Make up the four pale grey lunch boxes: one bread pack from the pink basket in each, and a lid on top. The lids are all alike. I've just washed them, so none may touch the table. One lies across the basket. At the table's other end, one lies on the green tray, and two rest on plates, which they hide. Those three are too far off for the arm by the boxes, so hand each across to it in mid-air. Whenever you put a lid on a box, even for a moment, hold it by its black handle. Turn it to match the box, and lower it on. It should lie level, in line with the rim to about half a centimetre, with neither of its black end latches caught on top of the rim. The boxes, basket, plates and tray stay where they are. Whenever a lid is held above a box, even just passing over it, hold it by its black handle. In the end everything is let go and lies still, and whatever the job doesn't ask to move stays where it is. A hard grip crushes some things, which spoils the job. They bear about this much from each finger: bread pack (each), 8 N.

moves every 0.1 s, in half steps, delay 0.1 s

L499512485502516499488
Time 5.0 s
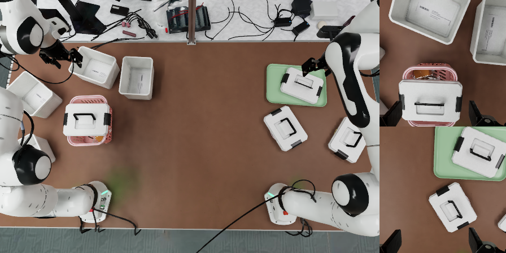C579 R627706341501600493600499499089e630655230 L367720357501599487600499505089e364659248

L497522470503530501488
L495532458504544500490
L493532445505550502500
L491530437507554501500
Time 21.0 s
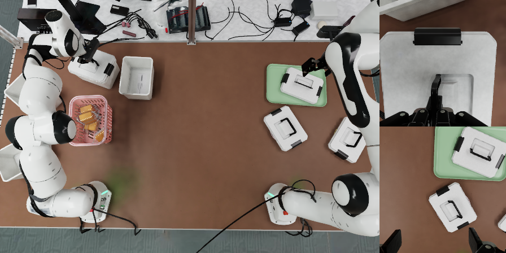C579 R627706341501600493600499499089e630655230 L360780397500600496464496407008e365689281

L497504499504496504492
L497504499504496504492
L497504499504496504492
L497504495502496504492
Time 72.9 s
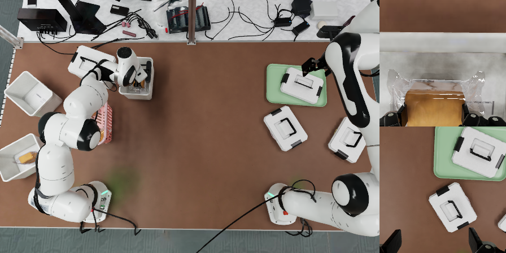C579 R627706341501600493600499499089e630655230 L422817381501600499496499400067e387695281

hold
hold
hold
L498498496500502500519
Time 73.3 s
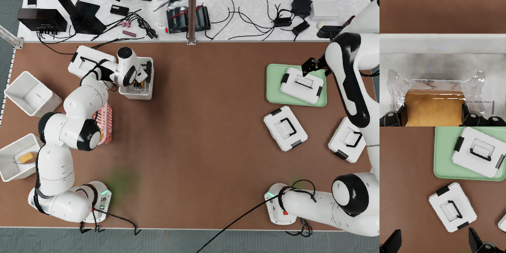C579 R627706341501600493600499499089e630655230 L422817381500600499495499400067e387695281

L498498496500502500519
L498474496500502500517
L498450496500502500507
L500422496
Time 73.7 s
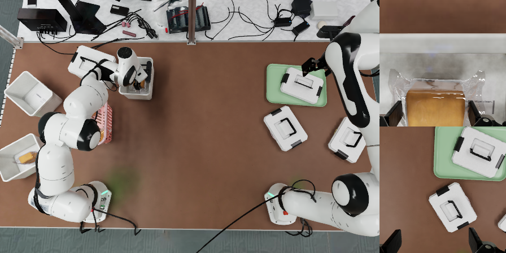C579 R627706341501600493600499499089e630655230 L422817382500600500495500400087e387694280

L498402492
L496392487
L494392483
L492396479
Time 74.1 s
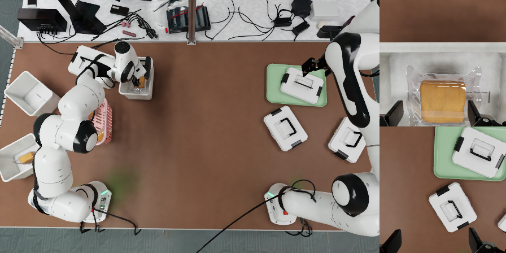C579 R627706341501600493600499499089e630655230 L422805383500600501495501400087e386689278

L491400478
L478412464494508496500
L464422453494514492500
L447440437494520487500
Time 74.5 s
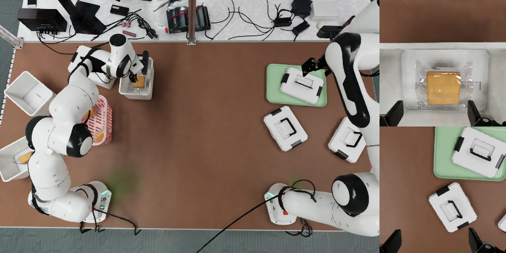C579 R627706341501600493600499499089e630655230 L421790383501600502493502400087e384683274

L436452420493524486500
L433462406491524482500
L436468402493524481500
L438472401495522480500
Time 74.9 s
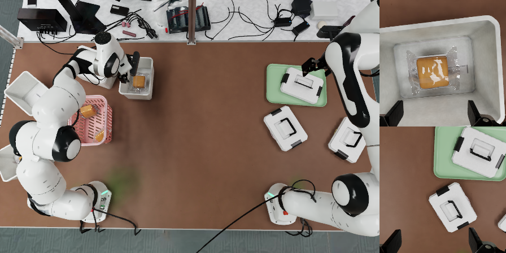C579 R627706341501600493600499499089e630655230 L412784377506600498482500402087e377675268

L438476401496522482500
L439478403496520484500
L439480403496520484500
L440480405496520482500
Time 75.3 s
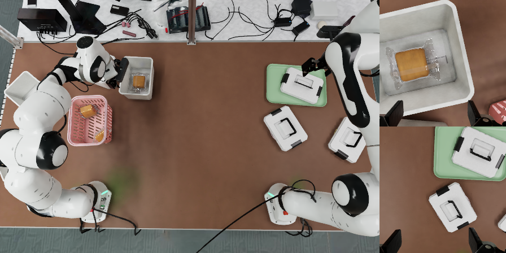C579 R627706341501600493600499499089e630655230 L402781367512599495471498404087e371668261

L440482407496522482500
L439482408496522482500
L440480407493522481500
L441478404493522481500
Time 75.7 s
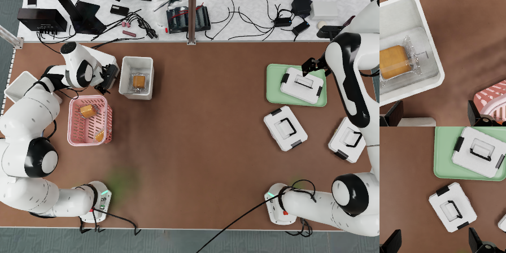C579 R627706341501600493600499499089e630655230 L391779357518598491461499408087e367663254

L442478406493522481500
L443478408493522481500
L443478408491520482500
L442476410491520482500
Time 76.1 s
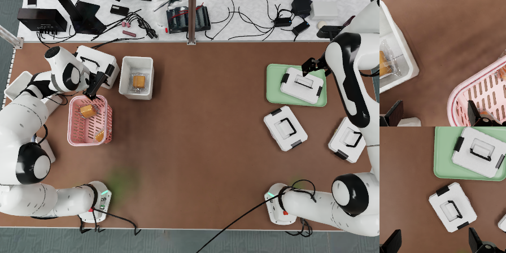C579 R627706341501600493600499499089e630655230 L381778347523596485450498413087e363659248

L443476412491520482500
L443478412491520482500
L444478414494520483500
L445482416494518483500
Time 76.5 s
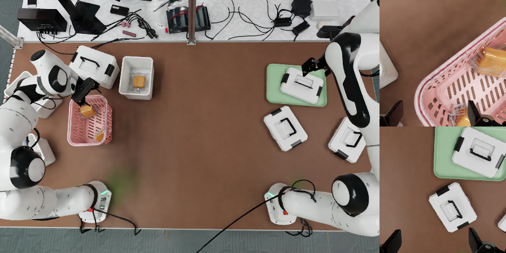C579 R627706341501600493600499499089e630655230 L371776337526594477440497420087e361657244

L447484415492518484500
L467486434495512485500
L470490439494514487500
L472492444494514487500
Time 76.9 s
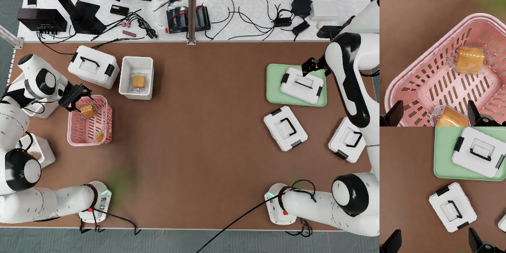C579 R627706341501600493600499499089e630655230 L362775328529591471434498425087e359656241

L472494444495514489500
L478494455496510491500
L479496457496510493500
L480496461495510494500
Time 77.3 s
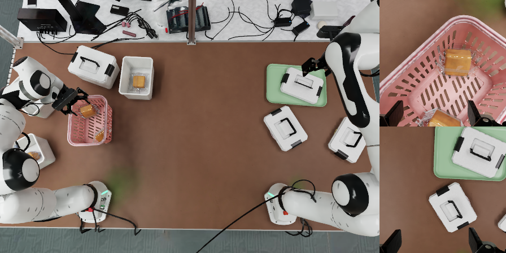C579 R627706341501600493600499499089e630655230 L358775323531589467429499429087e358656241

L481498462496508496500
L482498464496508496500
L484498468497506495500
L486498467497506495500
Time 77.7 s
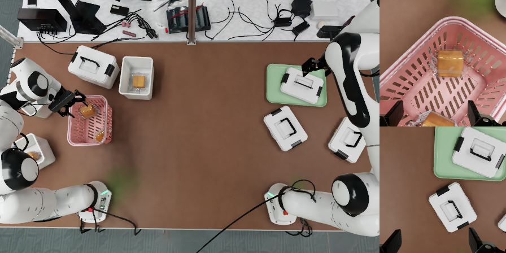C579 R627706341501600493600499499089e630655230 L355775320531588465427499432087e357656241

L487500469496506496500
L487500469496506496500
L492498475496506496500
L495498480498504496500
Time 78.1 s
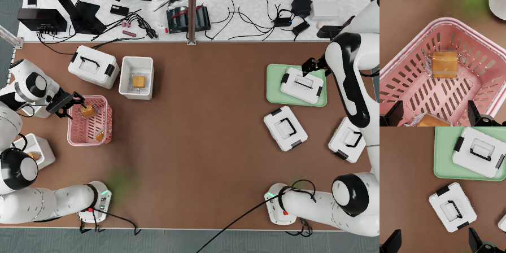C579 R627706341501600493600499499089e630655230 L353775318531587463425499434087e357656240

L498498483
L499498485
L499498485
L499498485
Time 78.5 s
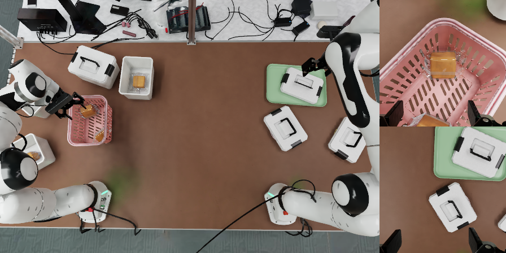C579 R627706341501600493600499499089e630655230 L353775317531587462424499435087e357656240

L500498487
L499496489
L501496493
L503494496
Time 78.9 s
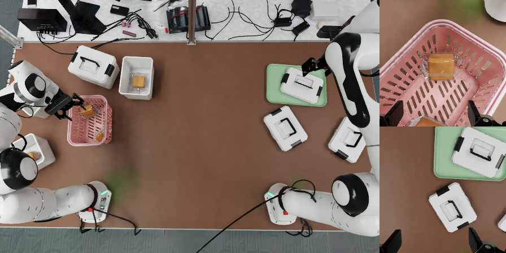C579 R627706341501600493600499499089e630655230 L352776316532587462424499435087e357656240

L504494498
L504496498
hold
hold
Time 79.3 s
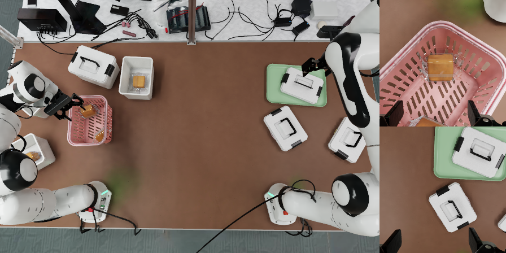C579 R627706341501600493600499499089e630655230 L352775315532587462424499435087e357656239

hold
L502502504
L502502504
L502502504
L502502504
L502502504
L502502504
L502502504
L500502504
L500502504
L500502504
L508522494
L515544486
L524566477
L530580470
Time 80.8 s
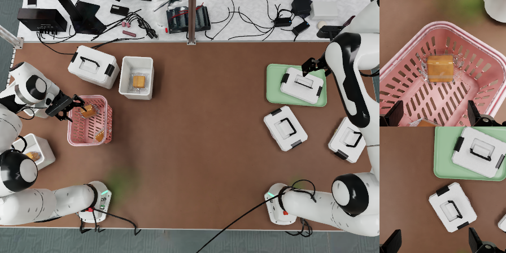C579 R627706341501600493600499499089e630655230 L353777314532587462424499435087e357656239

L532584466
L532586466
L532584466
L532582466
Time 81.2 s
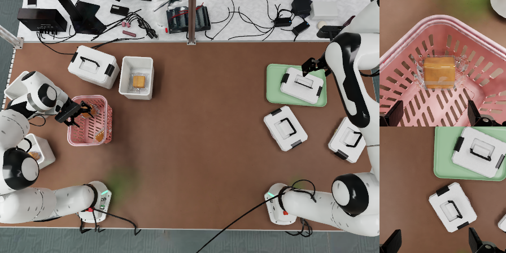C579 R627706341501600493600499499089e630655230 L357788310532587461424499435087e358656241

L533582468
L533582468
L531578469
L529570472
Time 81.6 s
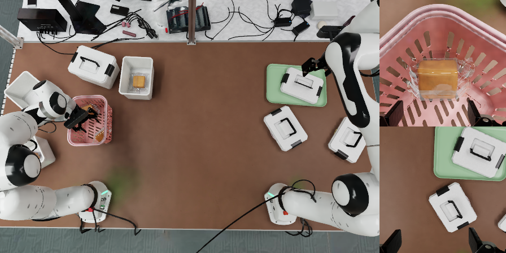C579 R627706341501600493600499499089e630655230 L362801304532587462424499435087e358658244

L525560479
L516540488e485510519
L515534490e481510516
L512528492
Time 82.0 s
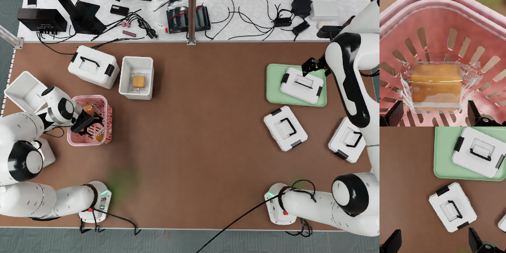C579 R627706341501600493600499499089e630655230 L365809300531587461424499435087e358659248

L505528491
L505526491
L505524493
L505524493
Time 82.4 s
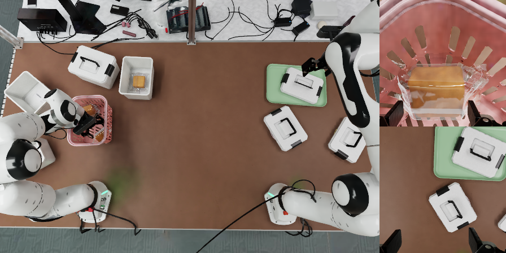C579 R627706341501600493600499499089e630655230 L367812299532587462424499435087e356660249

L505524493
L505522493e476508510
L504516496e477508507
L501512497
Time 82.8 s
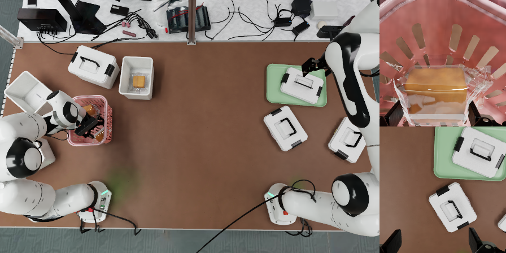C579 R627706341501600493600499499089e630655230 L368814298532587462424499435087e356661250

L495508498
L495506498
L496506500
L496506500
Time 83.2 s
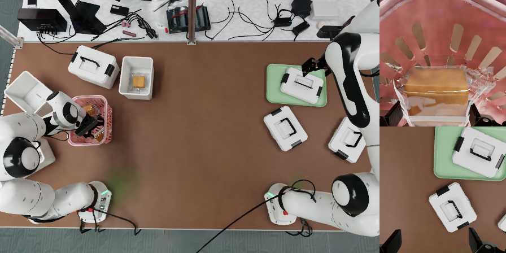C579 R627706341501600493600499499089e630655230 L368815298533586462424501435087e354661250

L496506500
L497504499
hold
hold
